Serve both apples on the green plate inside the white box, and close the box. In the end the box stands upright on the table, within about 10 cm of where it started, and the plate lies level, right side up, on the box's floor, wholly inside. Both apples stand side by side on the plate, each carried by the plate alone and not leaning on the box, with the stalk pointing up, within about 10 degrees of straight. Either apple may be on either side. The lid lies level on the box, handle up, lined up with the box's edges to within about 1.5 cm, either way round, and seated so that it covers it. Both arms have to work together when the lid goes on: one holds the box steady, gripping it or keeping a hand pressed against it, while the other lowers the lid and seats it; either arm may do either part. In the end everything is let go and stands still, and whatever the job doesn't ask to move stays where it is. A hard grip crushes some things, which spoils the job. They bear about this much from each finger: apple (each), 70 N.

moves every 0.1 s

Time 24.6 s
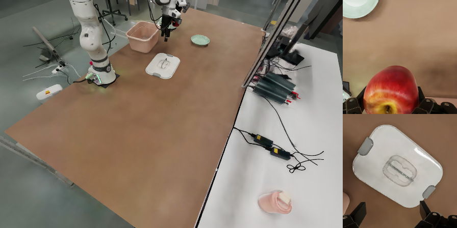C553 R502667551489599488531492405088e414555502 L530673635494599511464508407075e492556727

R467502535499509500500 L541588525506499503490
R453502550498512501500 L532586522506499503490
R443501559498514501500 L524583519506500504490
R436500565498516501500 L512572515505500505490
R432500566498518502500 L502564510505499505490
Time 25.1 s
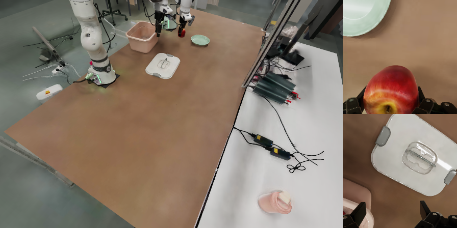C553 R488668568487598488519490402088e412555505 L544698640495599512464510407075e510552712

R431500566498519502500 L494551507504499505490
R432501565497519503500 L490541506504499505490
R433502565497519503500 L489527506504499504490
R434503568497519504500 L492517507504498503490
R436504571497519504500 L495510507504498502490
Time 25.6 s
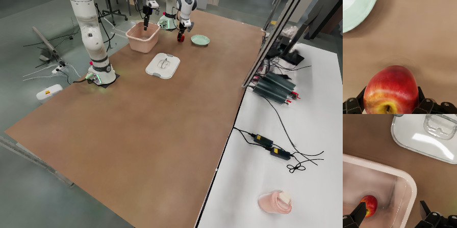C553 R461669594486598487496487401088e410555510 L543711640491599513464509407075e529554703

R437506573498520505500 L497507507504499501490
R444525566497521506500 L498509508504499501490
R452544559497523506500 L498513509504499501490
R469561541497520506500 L497515508503499501490
R482572525497516505500 L496517506503499502490
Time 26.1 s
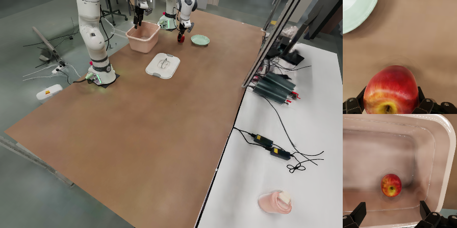C553 R443677613481598489475485404088e416559518 L544712640492599514465510407075e531554702

R491567512497511504500 L495514505503499502490
R494560504498507502500 L494511505503499502490
R494544501498504501500 L494508504502500502514
R494530500 L495506504502500501513
R495516501 L496505505502500501513
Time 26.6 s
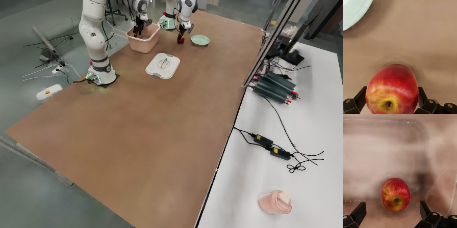C553 R439699615476596490468482407088e426567526 L543714640491599514465510407084e535555700

R498507502 L496505506503500501507
R499503501 L496505506
R500503501 L496504505
R501503500 L497502504
R501503500 L498501502
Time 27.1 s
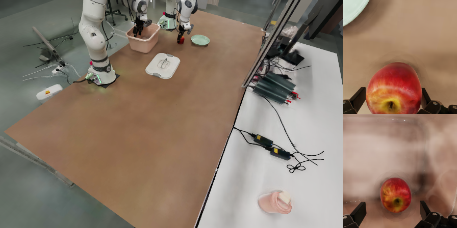C553 R439699615476597490468482407088e426567526 L542716642490598515465511407088e536556700

R500502501 L500499501
hold
hold
hold
R501500501
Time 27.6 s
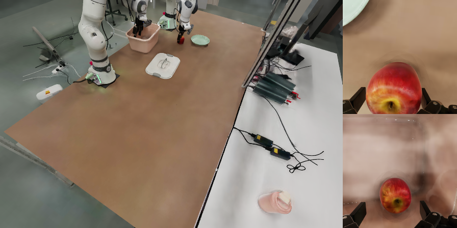C553 R439700615477597489467481408088e426567527 L542716642490598516465512407088e536556699

R501500501
hold
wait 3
R498507499 L501491500
R496513497 L502483498
R494520497 L504465495
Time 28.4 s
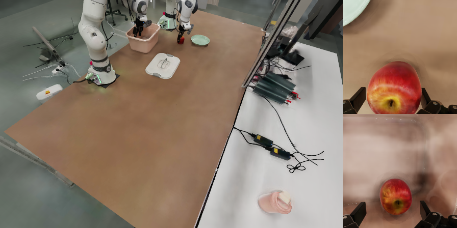C553 R439702615476597489467481408088e427568528 L542714641489598517466512407088e534555701

R492525496 L506449492
R492528495 L532449505494505499500
R491528494 L556454519488508499500
R492526494 L576464534485510500500
R493524494 L586471545484511501500
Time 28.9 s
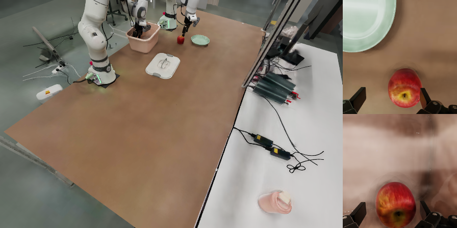C553 R436710614476596488467481407088e429571531 L553699641488599510461505408088e518552709

R495520495 L588480549482512502460
R496516495 L585487547481513504460
R497510496 L582501544481513504460
R498505497 L580513541482512504467
R499501497 L576522533483511504477
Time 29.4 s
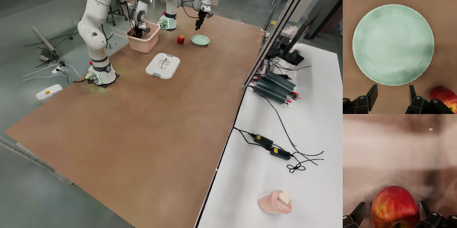C553 R435716614475596488467481408088e431574533 L588693660485598490447483417050e522551716

R499500497 L574528526483510504487
R500500497501500499460 L565529519485509504500
R500500497501500499460 L558528515487508503500
R500499496501500499460 L544524509490506503500
R500499496500500499460 L533518504492504502500
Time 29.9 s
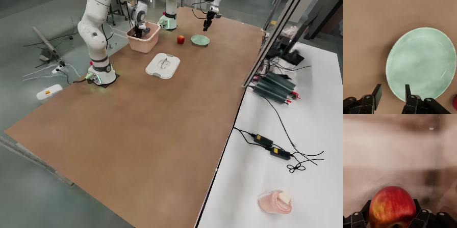C553 R435716614476596489467481407068e431574533 L609700669480595478440470426042e541554714

R500498497500500499460 L520512500494503502500
R500498497500500499460 L511507498495502501500
R500498497500500499460 L506504498496501501500
R500498497 L503503499497500501500
R500498497 L502502500497500501500
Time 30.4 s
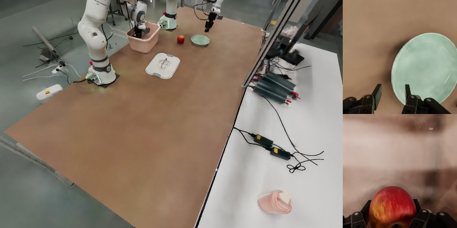C553 R435716614477597490467482407068e430573532 L613702668478595476438468428042e546556714

R500499498 L502503500497500501500
L502503500
L502503501
L501502500
hold
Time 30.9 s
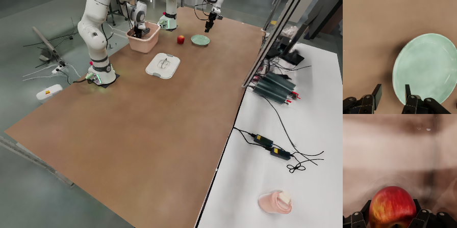C553 R435716613477597489467482407068e430573532 L613703669478594474439466429042e547556714

hold
L499499498
hold
hold
hold
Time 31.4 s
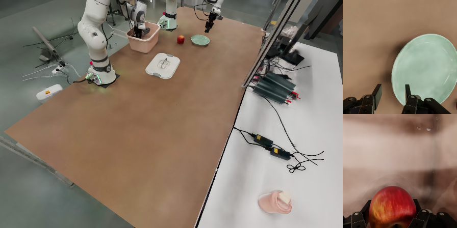C553 R435716613477597489467482407068e430573532 L613703668477594474439465429042e548556714

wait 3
R503492502 L499506499
R507485503 L499512498
R513469506 L498519497
R518456507 L499525497
R525439510 L499528497
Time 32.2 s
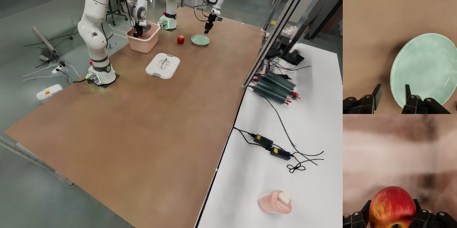C553 R439709615479597489466482408068e428570530 L612706667477594474439465429042e550557713

R528427513 L500528497
R523416511501495504490 L500525497
R516411509501490504490 L500521497
R513411498501484505490 L500518496
R512414488501479505490 L500515495
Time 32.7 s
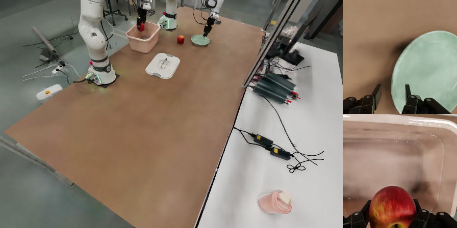C553 R449678617482597486473481406068e421564523 L611713667476593474440464428042e555560712

R524436467502476505490 L501512496
R537457450502475505490 L502508497
R548480436502476506490 L503506498
R553496428501476506490 L503505499
R555504425501477505490 L503504499500501498460
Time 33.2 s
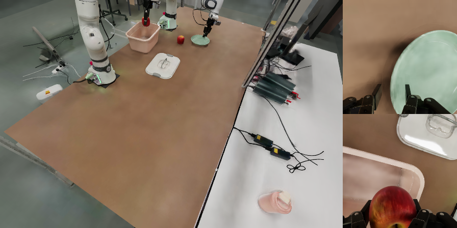C553 R465662598485597481500481402068e416558514 L610714666476593474440464429041e557560712

R554506424501477504490 L503504499500501498460
R553505425501476503490 L502504499501500498460
R553503426501476502490 L501503499501500499471
R549503432502477501490 L500502500501500499481
R546503438502479501490 L500501501500500500491
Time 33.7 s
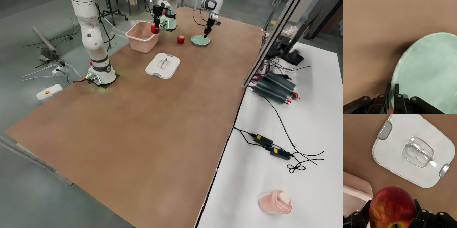C553 R485663571487596477524480405068e414556508 L611715665478594474439465429009e557561711

R539504449502481500490 L500501502500499500491
R533504458502483500490 L500501502500500500491
R524505471502486500490 L500501502
R518505479502489500490 L500501502
R511505488502492500490 L500501502
